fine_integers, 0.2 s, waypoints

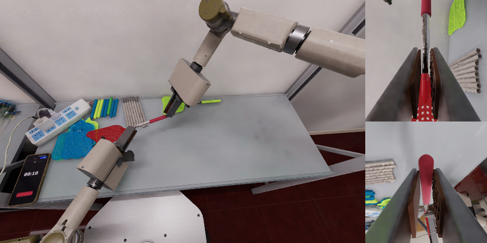R 498 -143 126, -33 50 -80, -93 -32 19, 11. L 439 -16 113, 91 -41 -12, -16 -6 -99, 8. Camera 200 -140 551, 51 -9 -85, -10 -99 5
49764,-14327,12579,-22296,16946,8809,1086,43851,-1639,11346,-11628,15824,-15110,773

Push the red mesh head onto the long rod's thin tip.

49488,-14121,12617,-22322,16896,8851,0,43953,-2143,11327,-11600,15813,-15140,0
